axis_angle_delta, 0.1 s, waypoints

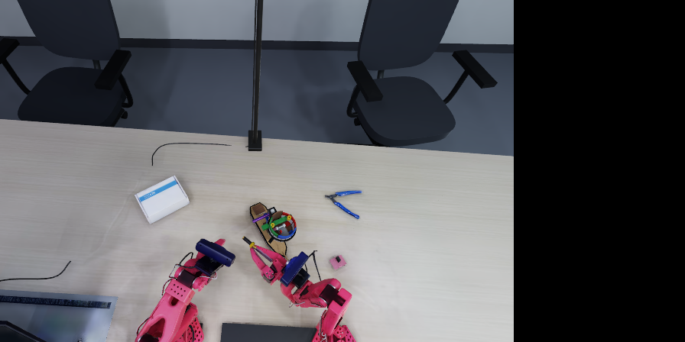R 168 26 116, 63 77 8, 78 -63 0, 5. L 180 105 122, 70 -31 -64, -55 35 -76, 20. Camera -105 24 878, 57 0 -82, 4 -100 3

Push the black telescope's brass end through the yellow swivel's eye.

right position: 0.0 0.0 0.0; rotation: -0.72 0.59 0.37 0.5; gripper: 0.0
left position: -0.6 3.8 -1.7; rotation: 0.26 0.73 0.64 15.4; gripper: 2.1
